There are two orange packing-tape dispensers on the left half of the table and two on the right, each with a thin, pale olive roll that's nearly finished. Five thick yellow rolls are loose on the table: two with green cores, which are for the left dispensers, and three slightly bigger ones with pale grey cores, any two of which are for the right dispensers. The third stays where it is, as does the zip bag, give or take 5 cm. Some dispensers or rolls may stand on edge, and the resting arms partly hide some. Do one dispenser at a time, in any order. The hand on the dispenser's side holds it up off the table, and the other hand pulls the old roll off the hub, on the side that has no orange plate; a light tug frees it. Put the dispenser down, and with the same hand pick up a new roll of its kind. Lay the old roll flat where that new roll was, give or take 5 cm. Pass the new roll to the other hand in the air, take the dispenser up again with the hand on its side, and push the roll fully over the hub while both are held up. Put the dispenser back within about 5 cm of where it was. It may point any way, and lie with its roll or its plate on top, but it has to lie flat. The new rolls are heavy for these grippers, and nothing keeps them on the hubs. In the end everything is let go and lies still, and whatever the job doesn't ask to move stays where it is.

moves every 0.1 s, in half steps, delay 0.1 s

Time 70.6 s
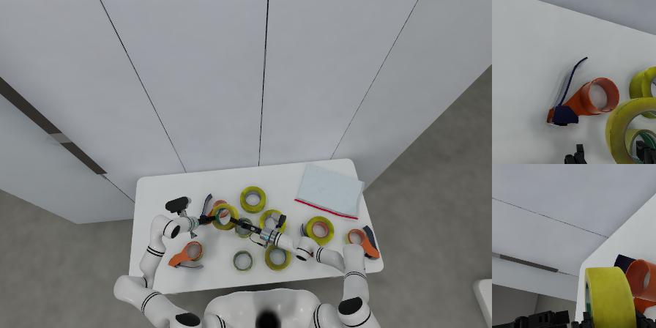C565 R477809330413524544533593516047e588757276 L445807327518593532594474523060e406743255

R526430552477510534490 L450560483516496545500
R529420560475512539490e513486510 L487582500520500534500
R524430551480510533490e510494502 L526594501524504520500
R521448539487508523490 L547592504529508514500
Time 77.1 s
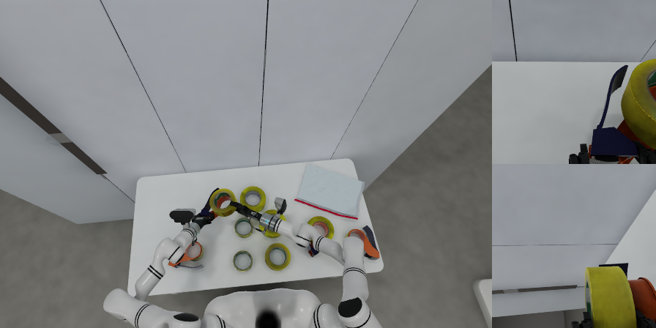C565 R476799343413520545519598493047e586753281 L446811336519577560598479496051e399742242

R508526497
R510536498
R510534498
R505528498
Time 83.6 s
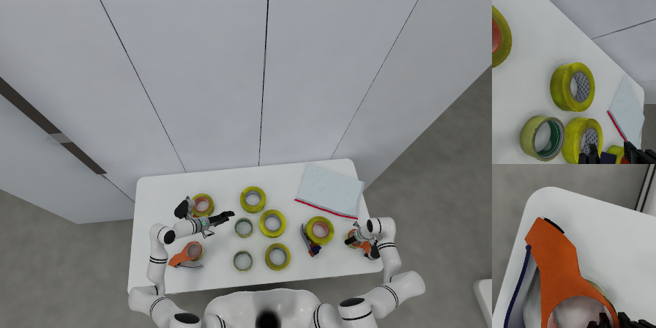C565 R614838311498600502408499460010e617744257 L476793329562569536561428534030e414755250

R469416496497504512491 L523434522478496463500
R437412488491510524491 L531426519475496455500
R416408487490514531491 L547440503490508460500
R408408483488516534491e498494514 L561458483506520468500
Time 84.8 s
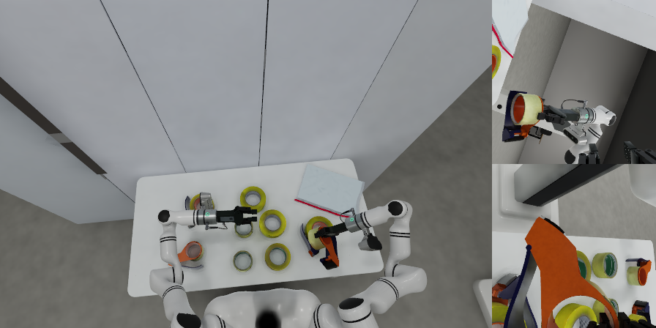C565 R561784306429569489430428500010e616740266 L503754318600499502499408540030e428756264

R395416534482518558491
R395418539482518558491
R396418542482518558491
R397418540482518558491
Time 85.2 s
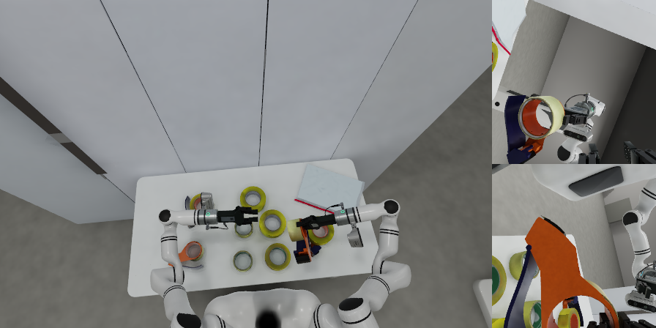C565 R539767314406533493466408519010e608748269 L504754318600498501498408540030e428756264

R418434532487514547491
R441450523490510535491
R470472512494504517491
R492490503499500506491
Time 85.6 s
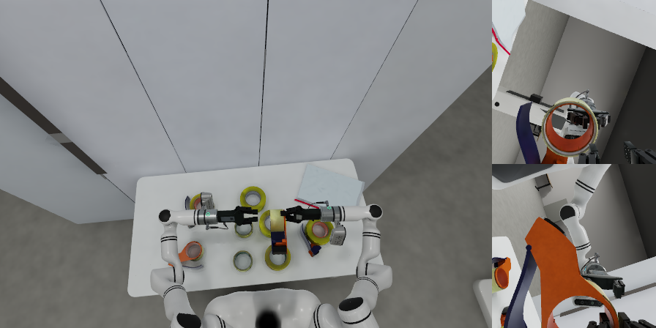C565 R524755320400504500496405530010e599756268 L504753318600498501498408540030e428756264

R500496500
R500496500
R500496500
R500496500
hold
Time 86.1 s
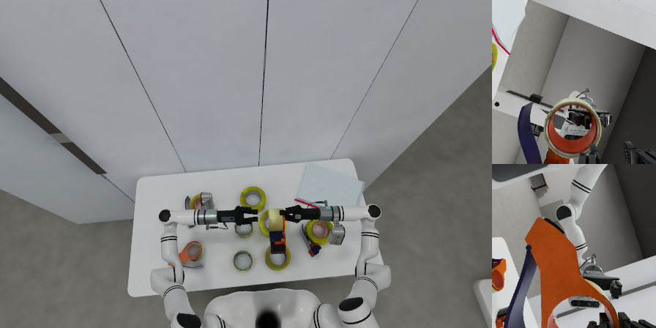C565 R523755320400503500497405530010e598756268 L504753318600498501498408540030e429756265

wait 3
L526506510
L553512519498500499500
L559514515
L556510509
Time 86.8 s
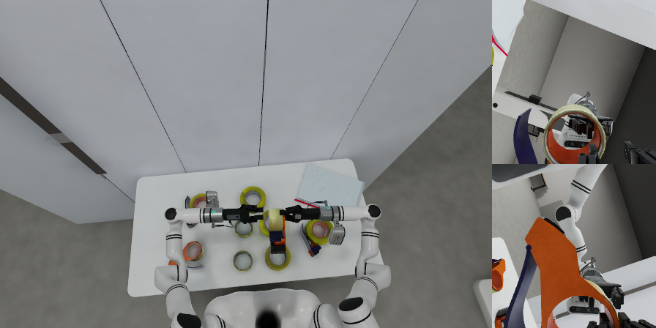C565 R523754320400503500498405530010e598756269 L510754320600498501497409540030e432756266

L548506505
L544502501
L524502500
L507502499
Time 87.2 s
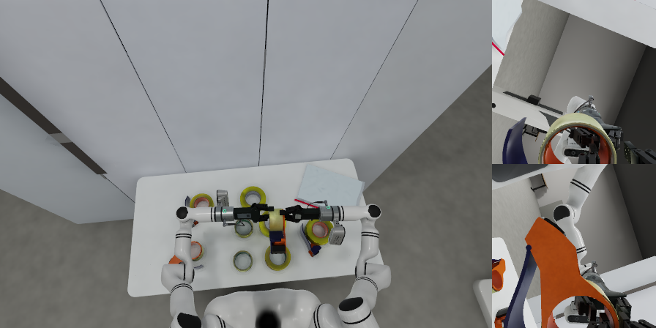C565 R523754320400503500498405530010e598756269 L519755321600497501497409541030e437757267

L500504500500498500470
L500504500500498500470
L499504502500500500484
L498502504500500500491
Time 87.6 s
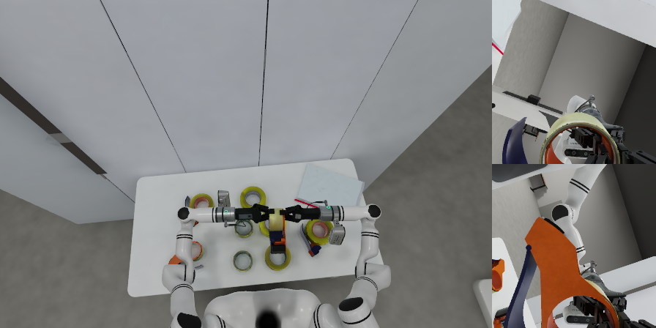C565 R523754320400502500498405530010e598756269 L520755321600497501497409541010e437758266

L499500502499500502491
L499500502500498500491
hold
Le491498500
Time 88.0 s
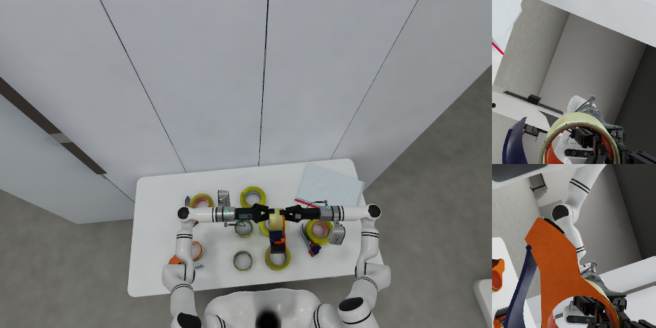C565 R523754320400502500498405530010e598756269 L520755321600497501497409541010e437758267

Le493496501
hold
hold
hold
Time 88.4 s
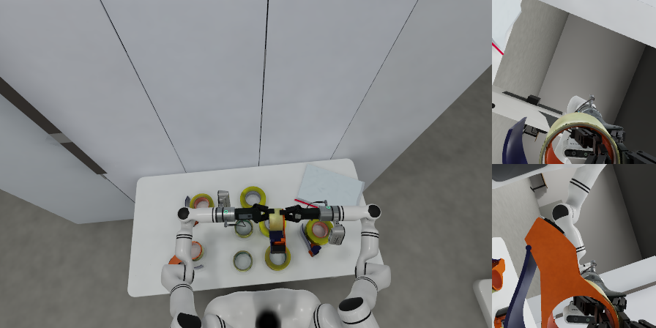C565 R523754320400503500498405530010e598756269 L520755321600497501497409541010e436758266

hold
R501500498500500500521
R501500498500500500521
R500500500500500500516
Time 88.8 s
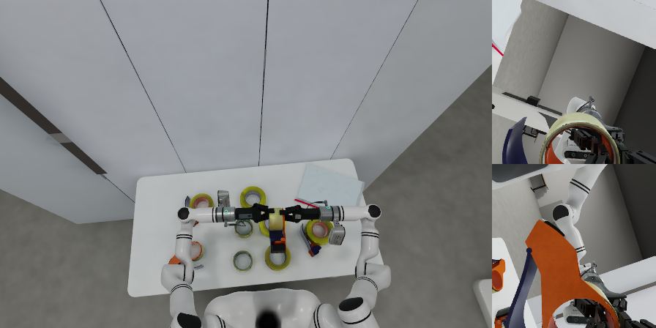C565 R523754320400503500498405530020e598756268 L520755322600497502497409541010e436758266

L501500494
L500500496
hold
hold
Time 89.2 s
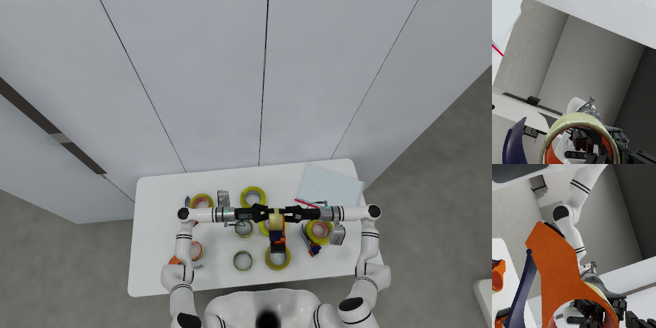C565 R523754320400503500498405530029e599756268 L520755321600497502497409541010e436758266

R530498501
R560498500
R564508506494506495533
R551518509485512489533
R531538515474522476521 L500522522499492515491
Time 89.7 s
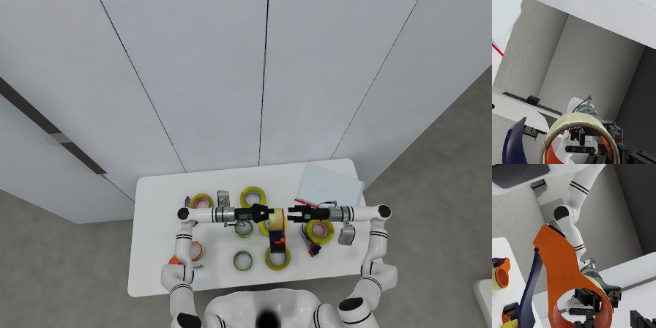C565 R533755320400505503496406534049e603753268 L520756321600497502497409541010e436758266

R512554521463528465505 L501544545498482528491
R503564521462530460500 L499568568498470541491
R504568524460534459500 L500584580498462550491
R504570524461534457500 L497584585502462552491e476486504
